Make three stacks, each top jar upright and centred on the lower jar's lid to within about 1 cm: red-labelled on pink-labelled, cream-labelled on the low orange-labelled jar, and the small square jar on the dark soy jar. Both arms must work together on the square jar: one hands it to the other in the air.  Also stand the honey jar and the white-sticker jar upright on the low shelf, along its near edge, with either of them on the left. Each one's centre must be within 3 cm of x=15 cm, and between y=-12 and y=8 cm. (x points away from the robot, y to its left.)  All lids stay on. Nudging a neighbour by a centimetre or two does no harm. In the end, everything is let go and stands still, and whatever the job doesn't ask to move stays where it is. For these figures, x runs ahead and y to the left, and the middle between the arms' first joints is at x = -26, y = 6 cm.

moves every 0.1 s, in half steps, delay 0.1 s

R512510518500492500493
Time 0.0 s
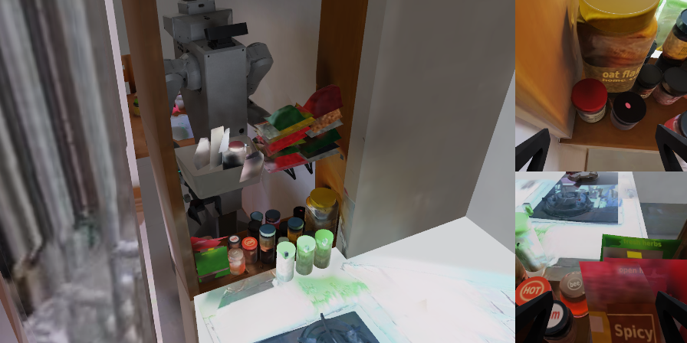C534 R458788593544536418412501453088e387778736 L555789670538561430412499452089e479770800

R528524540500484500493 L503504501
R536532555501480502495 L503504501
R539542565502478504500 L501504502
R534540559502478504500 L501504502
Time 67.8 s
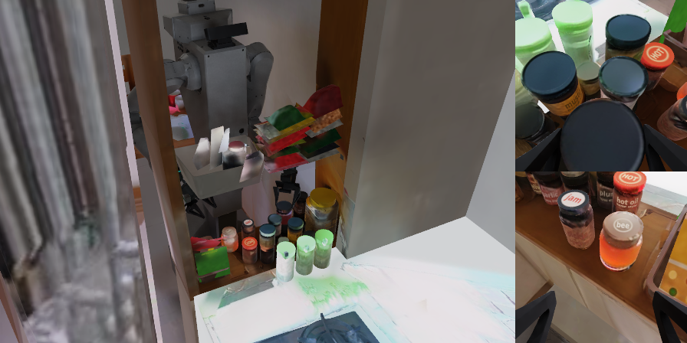C534 R452810634571555456447501415083e352758745 L530797626480556420403501525066e494786765

L516514480500496500490e512504484
L517508482
L510504490
L504508495
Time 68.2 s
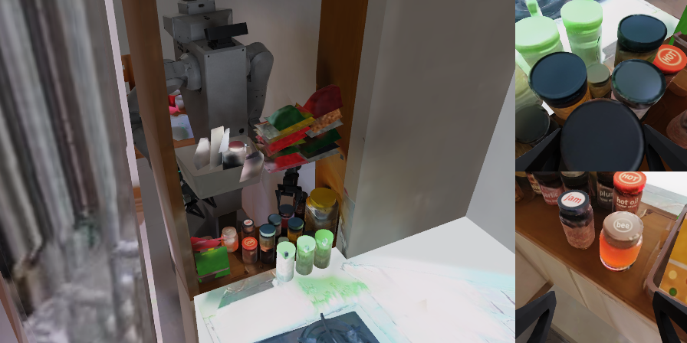C534 R452810634571555456447501415083e352758745 L533799622482556419403500522066e495786763

L504512498
L504518500
L503518501
L503514501
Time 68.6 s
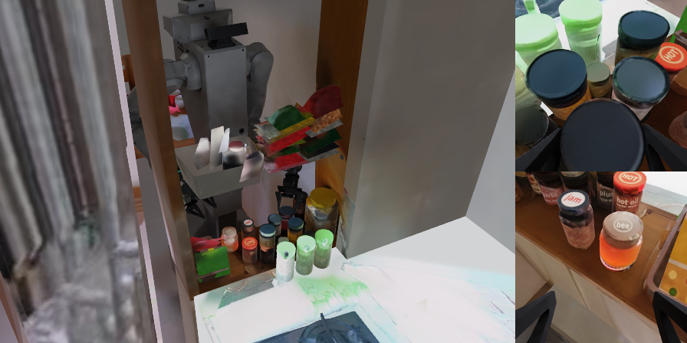C534 R452810634571555456447501415083e352758745 L533801622481555419403500523066e495786763

L503510501e508500507
L504510503e510500506
L506510503
L505510504
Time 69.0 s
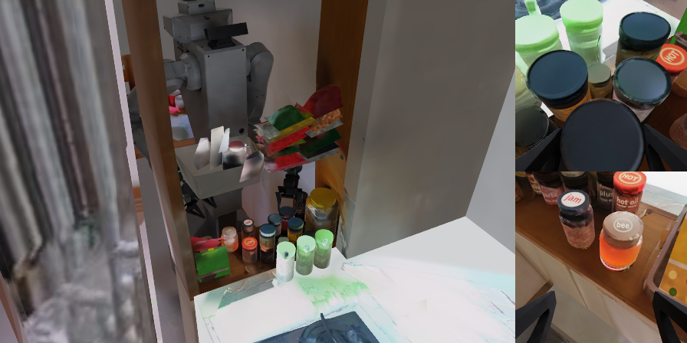C534 R452810634571555456447501415083e352758745 L533801622481555418403500523066e496786763

L504510503
L504510503
L504510503
L504508503
L504508503
L504508503
L504508503
L504508503
L504506503
L504504503
L503504501
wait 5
L501502502500498500520
L501502502500498500520
L498500501501500502515
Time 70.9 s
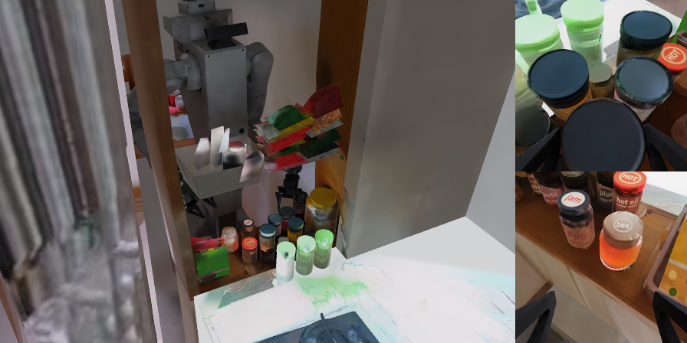C534 R452810634571555456447501415083e352758745 L533801622482555418403501523069e496786763

L493498499
L497482515499498503500
L499466532499494503500
L494460553495492503500
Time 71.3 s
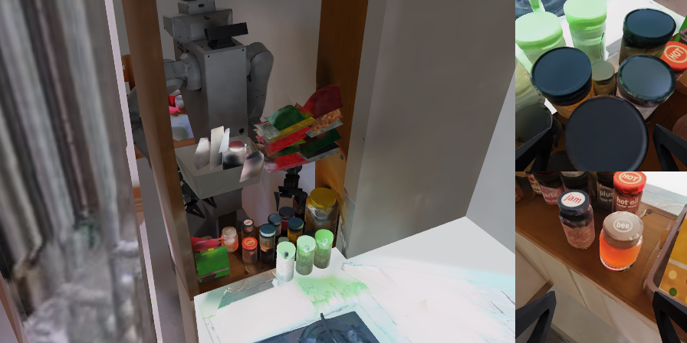C534 R452810634571555456447501415083e352758745 L534800623484556418402501521084e495786765

L487466566493492504500
L481478567494494506500e467480570
L477486567494496506500e465474575
L479488572490494503500
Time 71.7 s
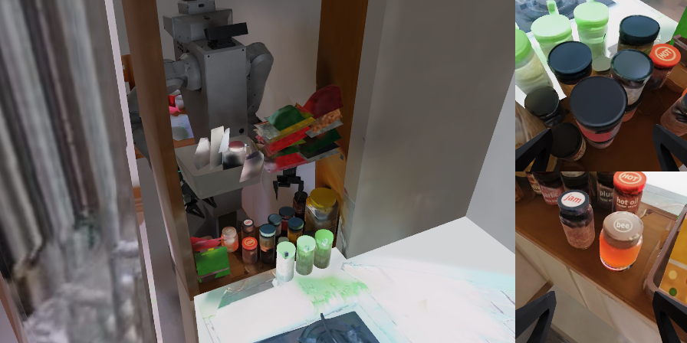C534 R452810634571555456447501415083e352758745 L534795633488553416401501515084e490783774

L484492576492492502500
L477500576494494506500e455460581
L478498564492494506500e467460574
L484496556493496504500
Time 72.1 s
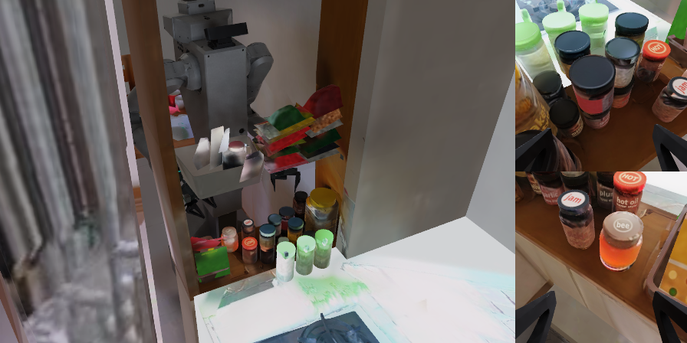C534 R452810634571555456447501415083e352758745 L531793648492547412400501509084e481776789

L487500548496498502500
L492498532496498502500
L489496522
L492496520496498502500e502482533
